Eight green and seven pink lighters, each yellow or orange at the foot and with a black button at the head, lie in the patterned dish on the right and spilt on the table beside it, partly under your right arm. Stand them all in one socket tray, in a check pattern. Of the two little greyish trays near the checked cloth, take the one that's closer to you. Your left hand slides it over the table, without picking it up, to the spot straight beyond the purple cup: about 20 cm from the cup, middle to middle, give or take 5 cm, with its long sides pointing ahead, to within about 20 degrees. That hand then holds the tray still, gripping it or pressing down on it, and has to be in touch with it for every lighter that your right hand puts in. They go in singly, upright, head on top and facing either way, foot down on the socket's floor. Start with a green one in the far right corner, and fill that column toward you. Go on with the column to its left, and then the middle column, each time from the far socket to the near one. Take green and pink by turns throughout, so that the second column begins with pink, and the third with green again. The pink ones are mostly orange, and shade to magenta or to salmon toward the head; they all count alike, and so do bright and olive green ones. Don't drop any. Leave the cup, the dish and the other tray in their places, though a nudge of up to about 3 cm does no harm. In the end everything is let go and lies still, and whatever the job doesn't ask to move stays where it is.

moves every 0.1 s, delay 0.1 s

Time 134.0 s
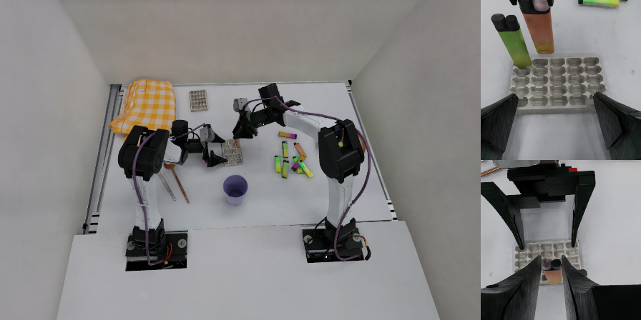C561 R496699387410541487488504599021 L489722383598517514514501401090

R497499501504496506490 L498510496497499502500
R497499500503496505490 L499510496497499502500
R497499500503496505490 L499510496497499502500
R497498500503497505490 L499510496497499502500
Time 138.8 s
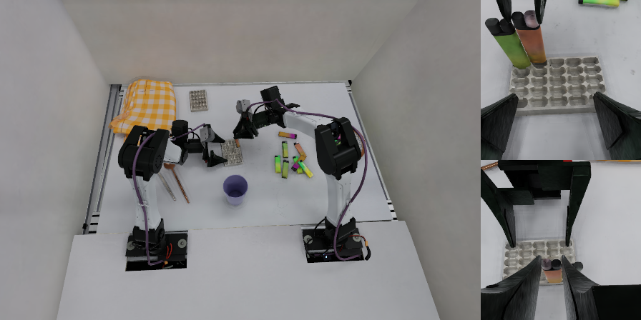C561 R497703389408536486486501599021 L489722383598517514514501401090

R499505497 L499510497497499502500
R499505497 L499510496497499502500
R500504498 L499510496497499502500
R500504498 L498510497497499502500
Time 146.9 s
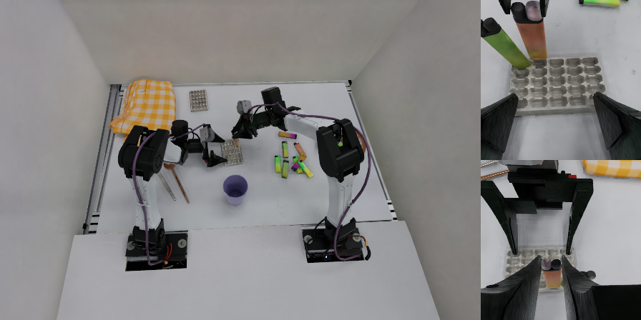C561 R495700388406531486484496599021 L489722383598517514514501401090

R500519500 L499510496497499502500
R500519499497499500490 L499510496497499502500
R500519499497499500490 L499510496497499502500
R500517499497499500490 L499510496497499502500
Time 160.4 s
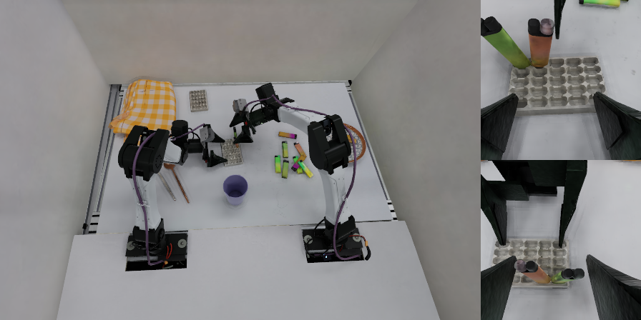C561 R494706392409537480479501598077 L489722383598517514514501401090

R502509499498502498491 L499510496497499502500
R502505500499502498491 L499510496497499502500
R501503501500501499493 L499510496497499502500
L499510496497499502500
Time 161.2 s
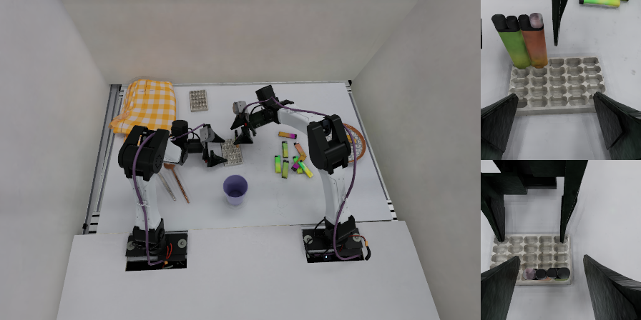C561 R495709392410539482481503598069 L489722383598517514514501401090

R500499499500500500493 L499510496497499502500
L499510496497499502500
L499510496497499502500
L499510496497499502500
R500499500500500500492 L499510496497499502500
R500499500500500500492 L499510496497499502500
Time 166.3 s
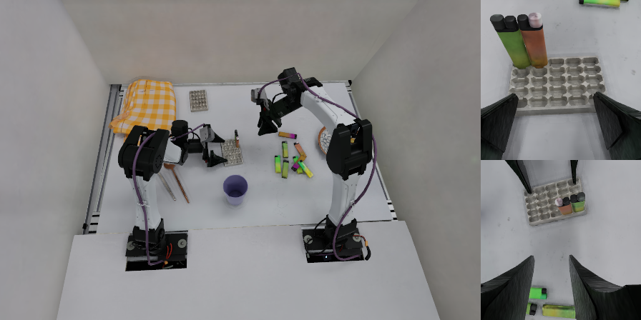C561 R521693387424564489501518598038 L489722383598517514514501401090

R544507481489517475500 L499510496497499502500
R544507481490517475500 L499510496497499502500
R544507481491518475500 L499510496497499502500
R545510480492518475500 L499510496497499502500
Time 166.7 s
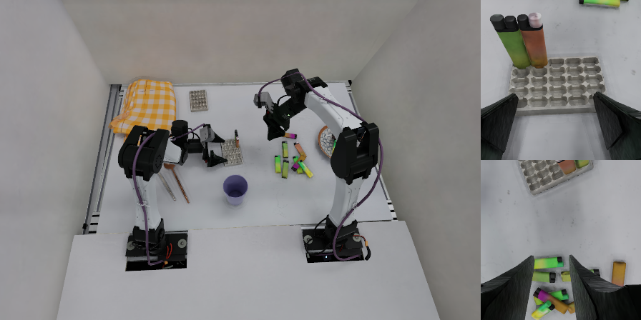C561 R530694383439579493519523595038 L489722383598517514514501401090

R545510480493518475500 L499510496497499502500
R544512481494518475500 L499510496497499502500
R543513481495518475500 L499510496497499502500
R542516481496518474500 L499510496497499502500
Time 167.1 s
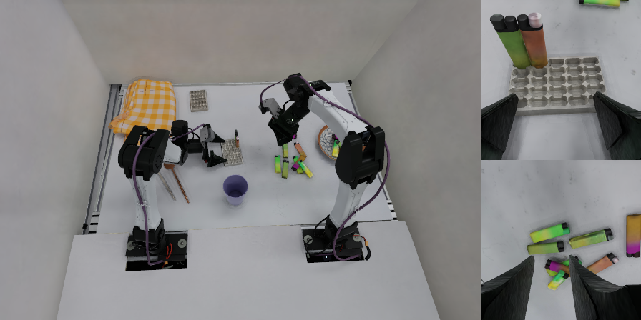C561 R541697378457590497539522589038 L489722383598517514514501401090

R539516482497517475500 L499510496497499502500
R529511487498513481500 L499510496497499502500
R525509491499511483500 L499510496497499502500
R522508493501509485500 L499510496497499502500
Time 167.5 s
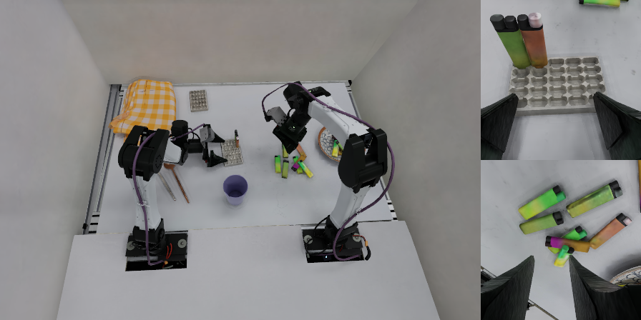C561 R550702373477597498555515582038 L489722383598517514514501401090

R521508491501509486500 L499510496497499502500
R519507492501507488500 L499510496497499502500
R515504496502506491500 L499510496497499502500
R511504499502504494500 L499510496497499502500
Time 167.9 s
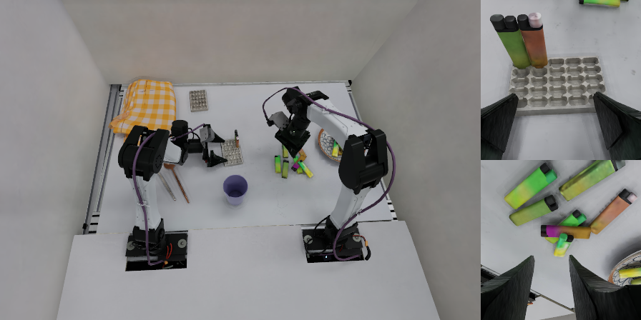C561 R554705370488599497562510578038 L489722383598517514514501401090

R508506499502502496500 L499510496497499502500
R506507500502501497500 L499510496497499502500
R504507500502501498500 L499510496497499502500
R504506501 L499510496497499502500
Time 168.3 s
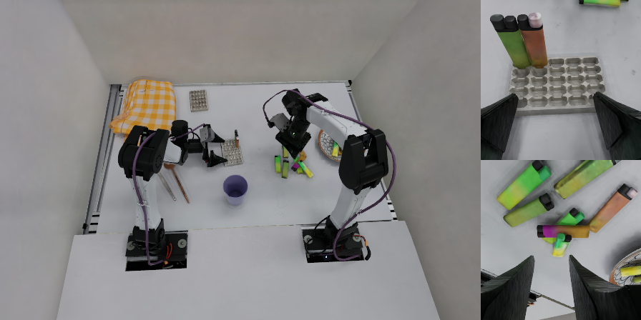C561 R556707370491600498564507576038 L489722383598517514514501401090

R504505501 L499510496497499502500
R504503501 L499510496497499502500
R504501501 L499510496497499502500
R504501500 L499510496497499502500
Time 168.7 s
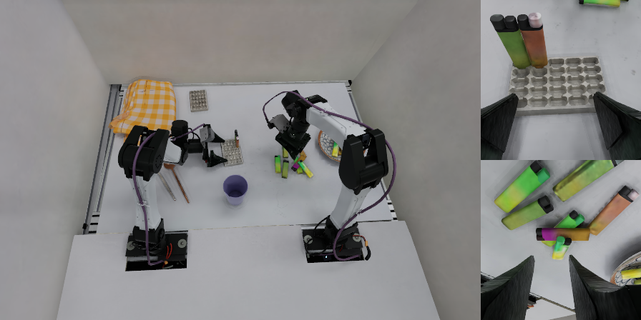C561 R556708370491600499564507576038 L489722383598517514514501401090

R504501499 L499510496497499502500
R504501499 L499510496497499502500
R504500499 L499510496497499502500
R503499500 L499510496497499502500
R502498500 L499510496497499502500
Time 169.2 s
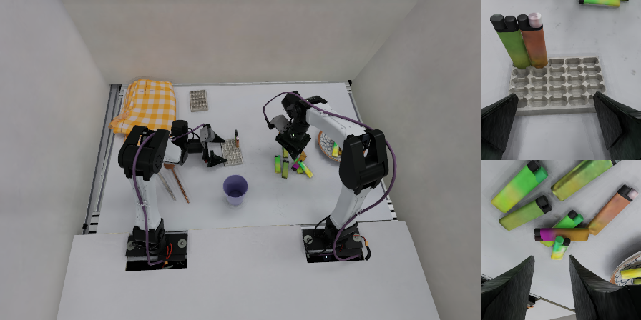C561 R556709370492600499565506576038 L489722383598517514514501401090

L499510496497499502500
L499510496497499502500
L499510496497499502500
L499510496497499502500
R506509501500506502505 L499510496497499502500
R510516501500510504505 L499510496497499502500
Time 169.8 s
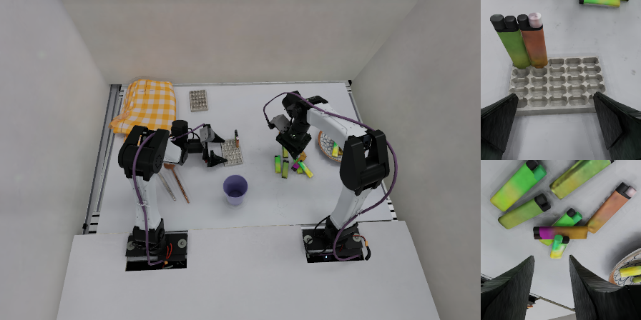C561 R556708370492600500565505576038 L489722383598517514514501401090

R511518501500512505505 L499510496497499502500
R510517504501511506500 L499510496497499502500
R503514506503509506500 L499510496497499502500
R498512506503506506500 L499510496497499502500
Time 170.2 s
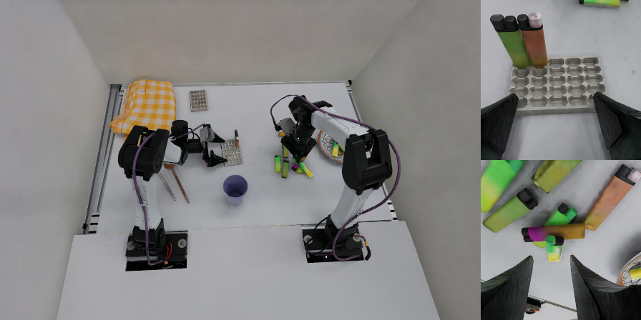C561 R562714369492600499572506569040 L489722383598517514514501401090

R497509505502505506500 L499510496497499502500
R497508505502503505500 L499510496497499502500
R497509504501502504500 L499510496497499502500
R497510502501502504500 L499510496497499502500
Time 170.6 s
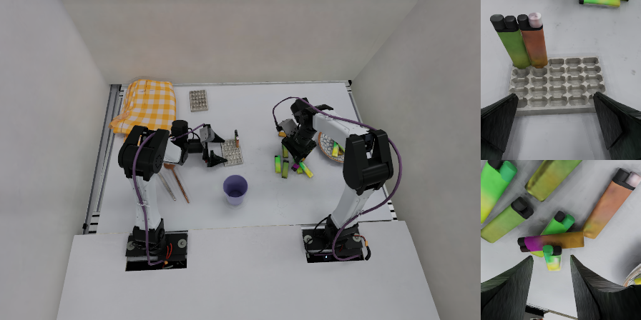C561 R562717370489599502575507566040 L489722383598517514514501401090

R496509502500501503500 L499510496497499502500
R496509502500501503500 L499510496497499502500
R497506502500501503500 L499510496497499502500
R498506501499501503500 L499510496497499502500
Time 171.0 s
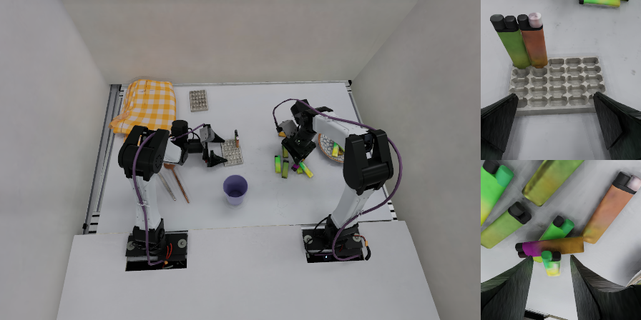C561 R562719370489599503575506566040 L489722383598517514514501401090

R498505500499501503500 L499510496497499502500
R497504500499500503500 L499510496497499502500
R497504500 L499510496497499502500
R497503500498501502500 L499510496497499502500
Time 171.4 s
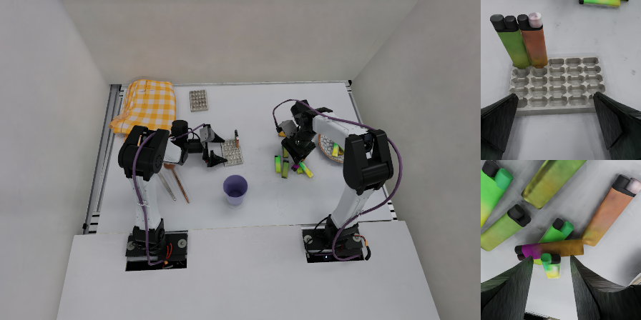C561 R562719370488599504575507566040 L489722383598517514514501401090

R498503500 L499510496497499502500
R499503500 L499510496497499502500
R499503500 L499510496497499502500
R500503500 L499510496497499502500
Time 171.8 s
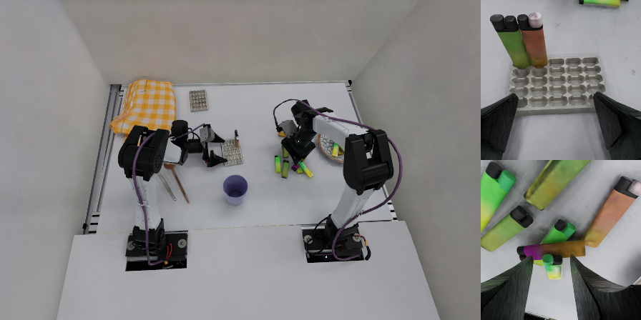C561 R561719370486599503575508565040 L489722383598517514514501401090

R500503500 L499510496497499502500
L499510496497499502500
L499510496497499502500
R500499502 L499510496497499502500
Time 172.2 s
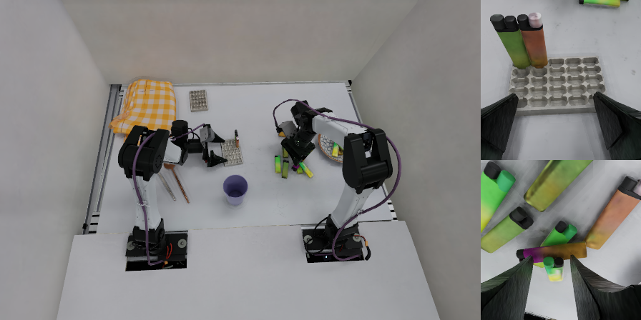C561 R561720370486599502576509565040 L489722383598517514514501401090

R500499502 L499510496497499502500
R500499502 L499510496497499502500
R499498503 L499510496497499502500
R500498502 L499510496497499502500
R500499502 L499510496497499502500
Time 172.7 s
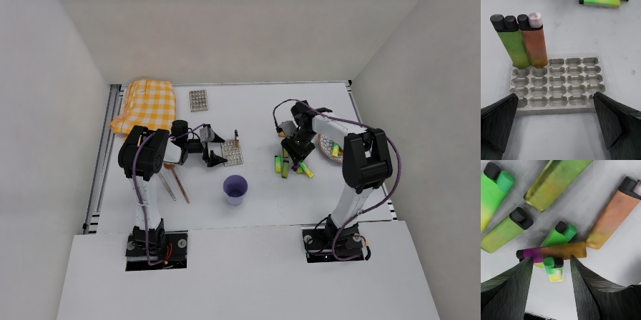C561 R561720370486599502576509565040 L489722383598517514514501401090

L499510496497499502500
L499510496497499502500
L499510496497499502500
R500499500501499500468 L499510496497499502500
R500500500501499500468 L499510496497499502500
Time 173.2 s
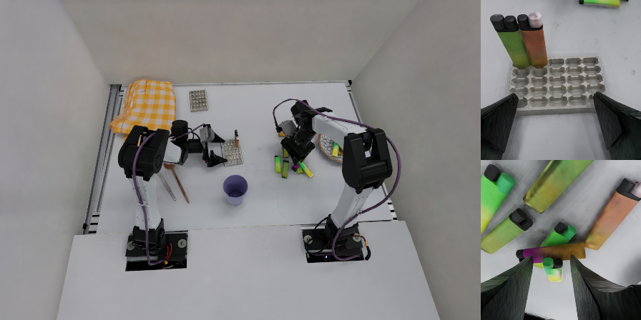C561 R561720370486599502576509565037 L489722383598517514514501401090

R500500500500499500475 L499510496497499502500
R501499499500500500488 L499510496497499502500
R501499500500500500488 L499510496497499502500
R500499500500500500487 L499510496497499502500
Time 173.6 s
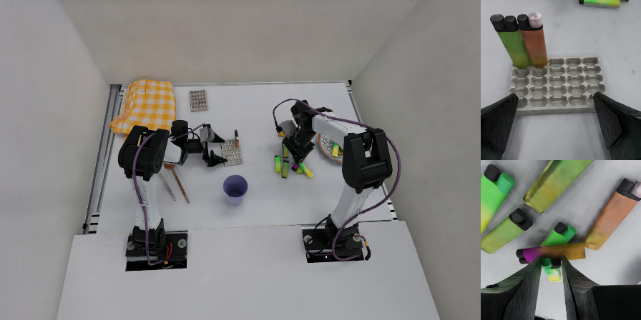C561 R561720370486599502576509565022 L489722383598517514514501401090

R500494500 L499510496497499502500
R500489500 L499510496497499502500
R500476501 L499510496497499502500
R500464500 L499510496497499502500
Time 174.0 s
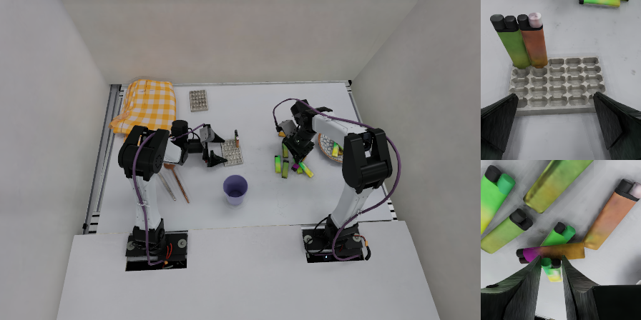C561 R561720371486599503576509565022 L489722383598517514514501401090

R501457498 L499510496497499502500
R501454495 L499510496497499502500
R502465492 L499510496497499502500
R502477491 L499510496497499502500
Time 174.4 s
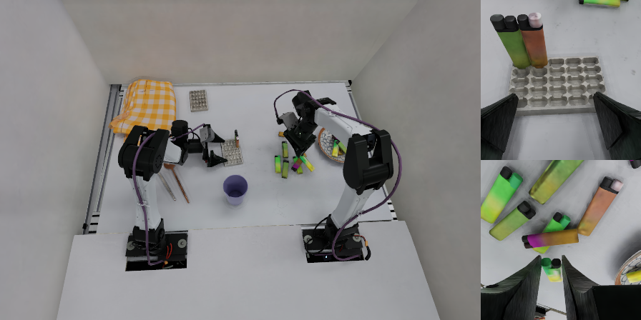C561 R560710373486599504576508565022 L489722383598517514514501401090

R503488490 L499510496497499502500
R503492492 L499510496497499502500
R502492495 L499510496497499502500
R501492496 L499510496497499502500
